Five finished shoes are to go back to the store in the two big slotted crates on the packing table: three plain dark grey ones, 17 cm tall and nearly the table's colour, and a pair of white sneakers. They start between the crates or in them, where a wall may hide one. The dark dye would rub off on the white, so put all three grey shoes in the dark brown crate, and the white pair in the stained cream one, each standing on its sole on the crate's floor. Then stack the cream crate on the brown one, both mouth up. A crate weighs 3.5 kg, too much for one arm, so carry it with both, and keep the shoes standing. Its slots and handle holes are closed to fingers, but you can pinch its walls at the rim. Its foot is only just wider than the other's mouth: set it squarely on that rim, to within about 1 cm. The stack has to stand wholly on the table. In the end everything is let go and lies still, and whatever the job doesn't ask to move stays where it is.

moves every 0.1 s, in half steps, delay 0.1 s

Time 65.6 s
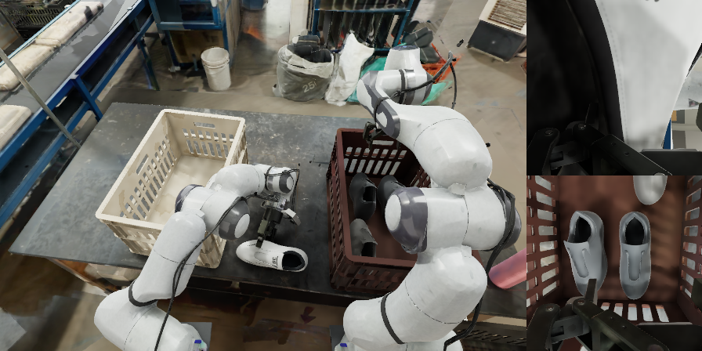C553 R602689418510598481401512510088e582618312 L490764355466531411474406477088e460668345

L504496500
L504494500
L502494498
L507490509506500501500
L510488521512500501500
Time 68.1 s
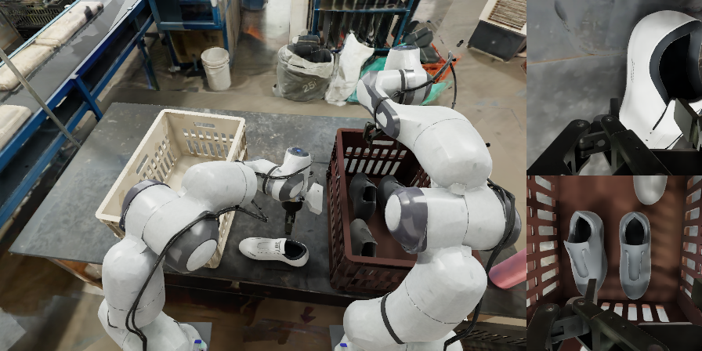C553 R602689418510598481401512510088e582618312 L519747371496598479481478404053e450622311

L496496472542496496500
L492496477536498497500
L490496483530500497500
L491496487528500498500
L491496489526502498500
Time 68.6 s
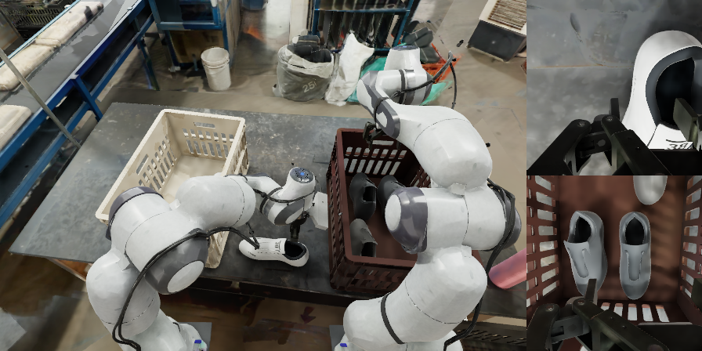C553 R602689418510598481401512510088e582618312 L522748366500600499487499401053e448617303

L493494489524502496500
L493494489524502496500
L487492491518504498500
L483490493514504499500
L482488498510506499500
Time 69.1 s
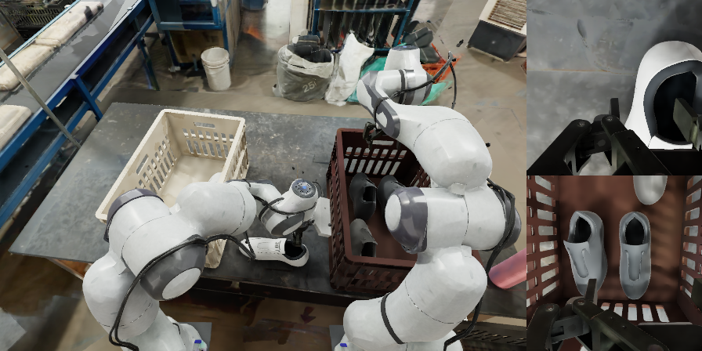C553 R602689418510598481401512510088e582618312 L525749364501600508490508401053e448617300

L480488502510506499500
L480488502510506501500
L480488500510508501500
L484490495508506499500
L490490495504504500500
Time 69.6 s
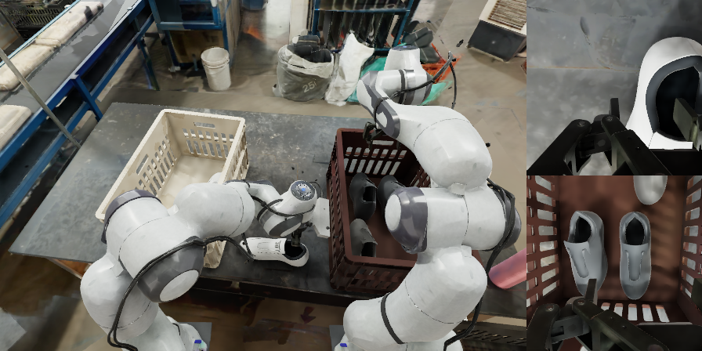C553 R602689418510598481401512510088e582618312 L523748365501599511489511401053e447616299

L494494497
hold
hold
L502506504
L502506504
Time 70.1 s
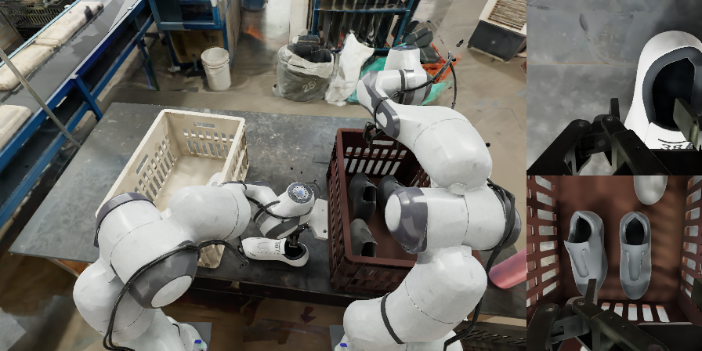C553 R602689418510598481401512510088e582618312 L522747364502599512488512402053e445615297

L502506502
L504506502
L504506502
L504506502
L504506502
L504506502
L504504504
L504502504
L504500504
L504498504
L502498504
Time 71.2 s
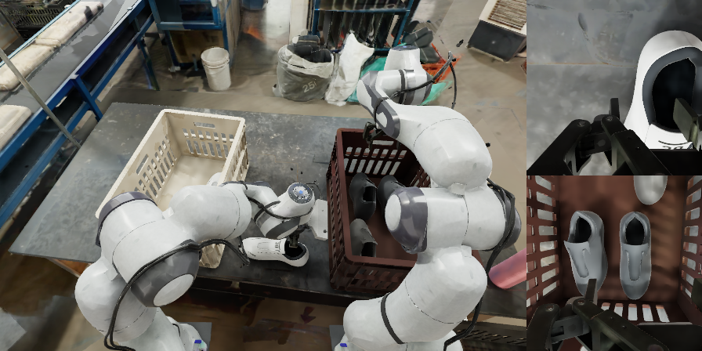C553 R602689418510598481401512510088e582618312 L522748364502599512488512401053e445615298

hold
hold
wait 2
L504524496500510500500
L511548493500520500500
L512576497500518500500
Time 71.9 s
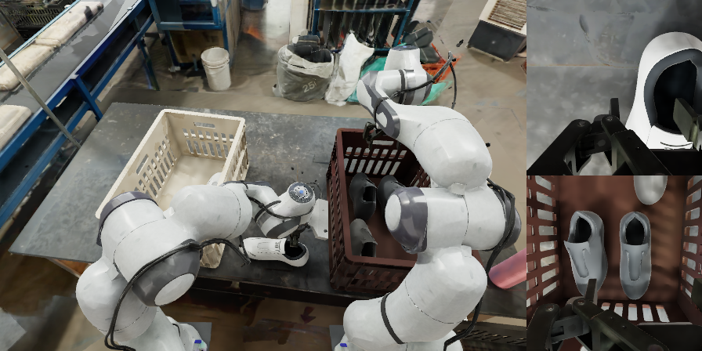C553 R602689418510598481401512510088e582618312 L522748364502599512486512402053e446616299

L512596501500514500500
L508580501500508500500
L507574507
L507564513
L505552516
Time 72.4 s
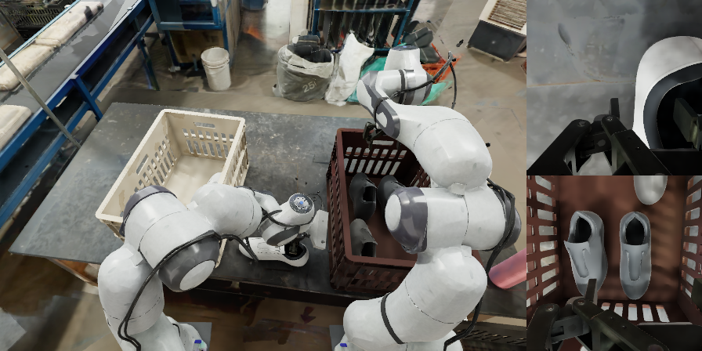C553 R602689418510598481401512510088e582618312 L523763364502599511479511403053e453621305

L505544514
L507532509
L506522505
L506510503
L504504502
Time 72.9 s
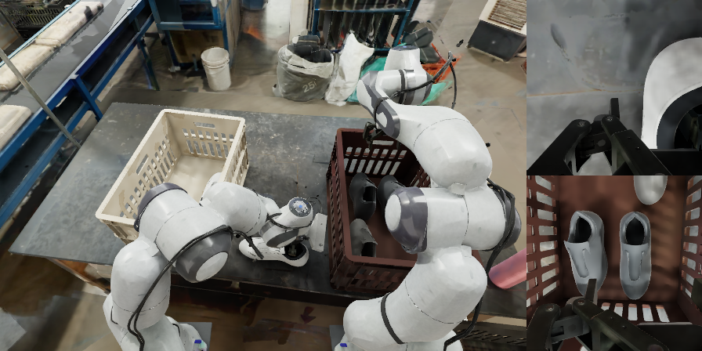C553 R602689418510598481401512510088e582618312 L524771365502599511478511403053e457624310

L504498502
L504498502
L504498502504496498460
L502498502504496498460
L502498500502498498460
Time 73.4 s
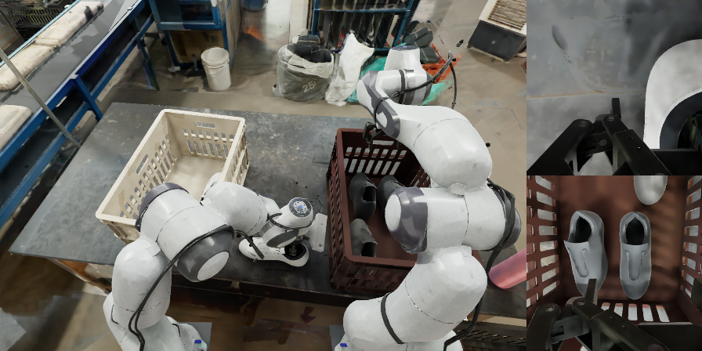C553 R602689418510598481401512510088e582618312 L524771366502599511478511403042e458625310

L500500496502498498466
L498500496500498500482
L498500498500498500489
L498500496500500500491
L498500496500500500491
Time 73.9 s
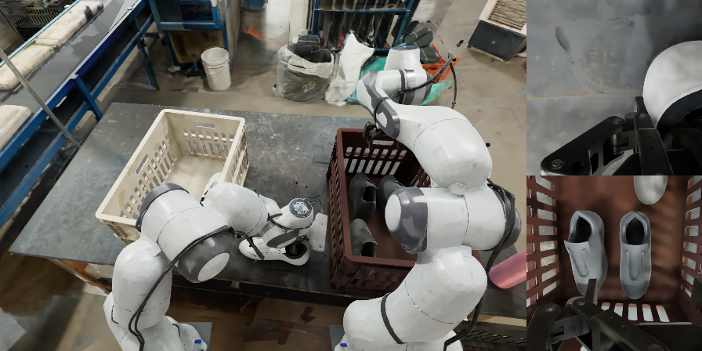C553 R602689418510598481401512510088e582618312 L525771366503599512479512403008e457624310

L498500496500500500492
L498500496
L498500496
L498500496
L498500496
L498488496
L498476496
L498444496
L498414496
L496372496498508500492
L494342495496516502492
L491322491496526502492
L489318491494530503492
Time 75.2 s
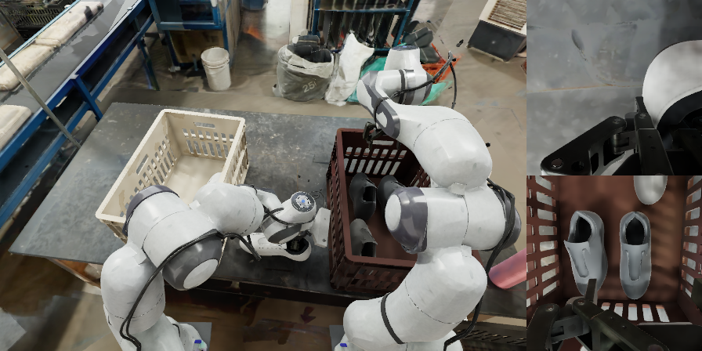C553 R602689418510598481401512510088e582618312 L526758366503599513476513404008e452620304

L489320491494532501492
L491328491494532501492
L495332494494532501492
L499334494492534501492
L501334494492534501492
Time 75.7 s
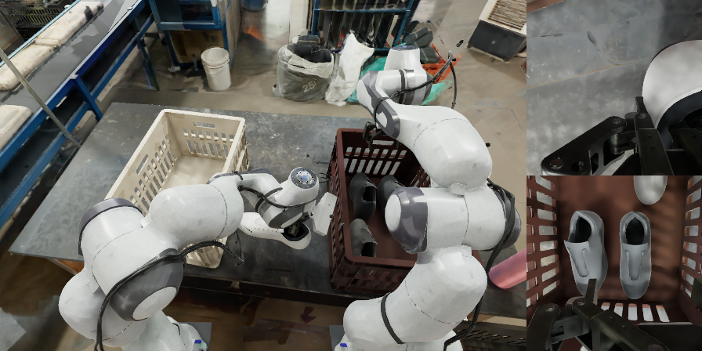C553 R602689418510598481401512510088e582618312 L524729366503599513461513409008e439612292

L503332494492534499492
L503332494492534499492
L501332492492536499492
L484338497492536499492
L464344505492536499492
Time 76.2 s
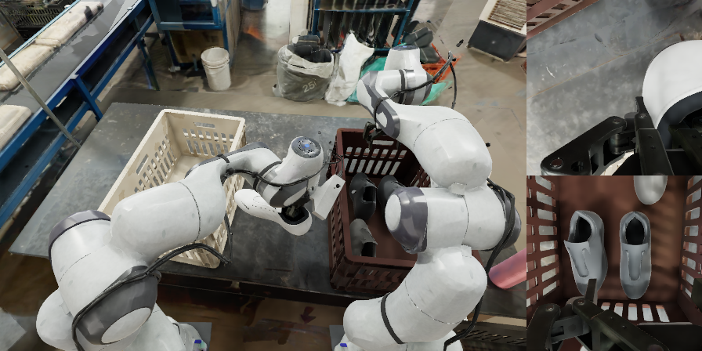C553 R602689418510598481401512510088e582618312 L523703367503599512446512417008e432610284

L441376513492534497492
L425406519492532497492
L421432519492530497492
L419454517492528497492
L417468515492528497492
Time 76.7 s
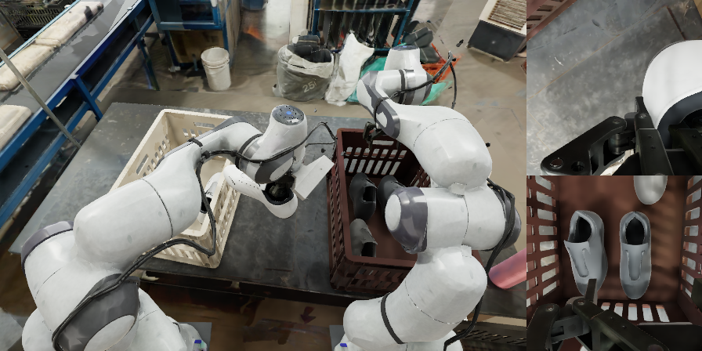C553 R602689418510598481401512510088e582618312 L511686373504599511434510425008e426609280

L417476511492528495492
L414478509492528495492
L412476508492528495492
L414474507494528495492
L414474507493528493492
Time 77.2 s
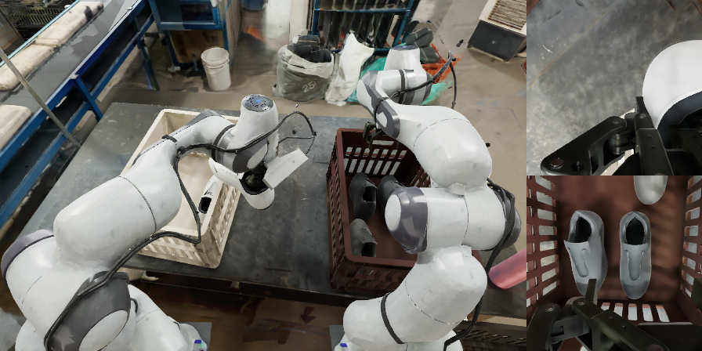C553 R602689418510598481401512510088e582618312 L495686379503600508426508433008e422609278

L414474509495530492492
L416474509495530492492
L414474509495530492492
L414474509495528494492
L417472511495528494492
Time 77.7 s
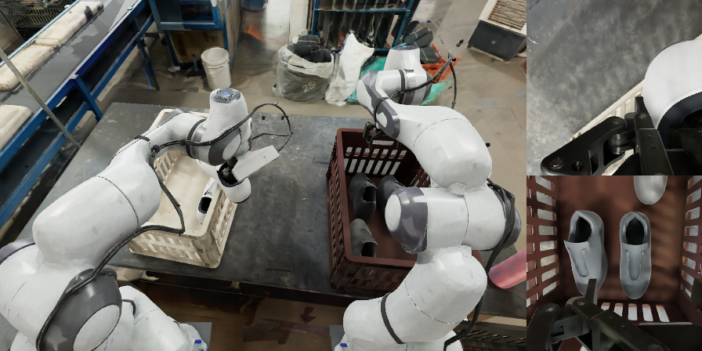C553 R602689418510598481401512510088e582618312 L477686385505600506419508442008e418609276

L417474513497528494492
L417474515497528494492
L421474513497528494492
L442474505498524496492
L454476502500522496492
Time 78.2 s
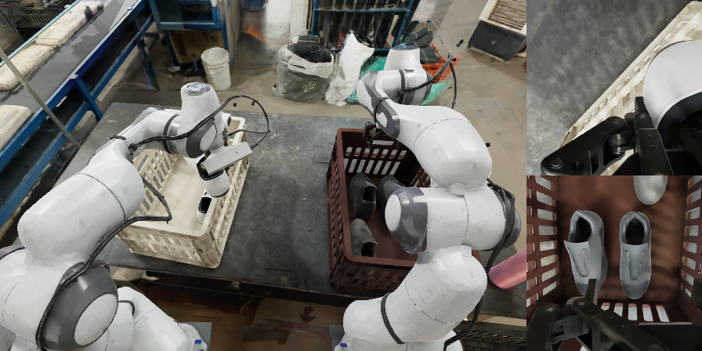C553 R602689418510598481401512510088e582618312 L461686391506600504413508451008e415609276

L464478501500522496492
L466480501500520496492
L466482501500520496492
L470482501500518496492
L476482502500516498492
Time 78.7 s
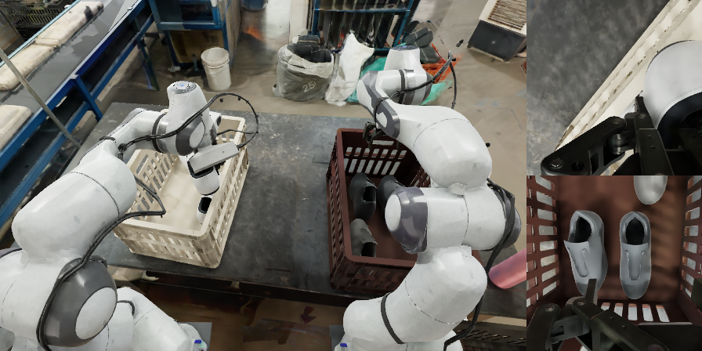C553 R602689418510598481401512510088e582618312 L454687393507600503410508457008e414609276

L480480502500516498492
L482480502502516498492
L480480504502516498492
L480482504502514498492
L486480503502514498492
